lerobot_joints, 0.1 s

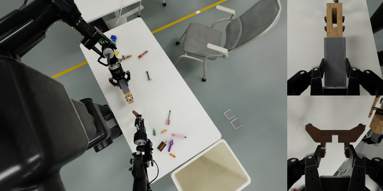R joints 36 -31 -16 68 -51 -8 29, 277 -109 84, 37 73 -57, -2 62 78, 52. L joints -69 30 26 -82 -44 3 26, 273 136 107, -2 -50 -86, -100 5 0, 47. Camera 280 -142 846, 11 21 -97, 89 -46 0
{"right_j1.pos": 36.2, "right_j2.pos": -31.4, "right_j3.pos": -16.2, "right_j4.pos": 67.9, "right_j5.pos": -51.1, "right_j6.pos": -7.9, "right_j7.pos": 28.6, "right_grip.pos": 60, "left_j1.pos": -68.9, "left_j2.pos": 29.8, "left_j3.pos": 25.6, "left_j4.pos": -82.1, "left_j5.pos": -43.6, "left_j6.pos": 2.5, "left_j7.pos": 25.5, "left_grip.pos": 54}

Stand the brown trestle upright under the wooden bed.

{"right_j1.pos": 36.6, "right_j2.pos": -31.0, "right_j3.pos": -15.3, "right_j4.pos": 67.0, "right_j5.pos": -59.9, "right_j6.pos": -9.7, "right_j7.pos": 28.1, "right_grip.pos": 45, "left_j1.pos": -69.1, "left_j2.pos": 29.7, "left_j3.pos": 25.8, "left_j4.pos": -82.1, "left_j5.pos": -43.8, "left_j6.pos": 2.4, "left_j7.pos": 25.4, "left_grip.pos": 40}
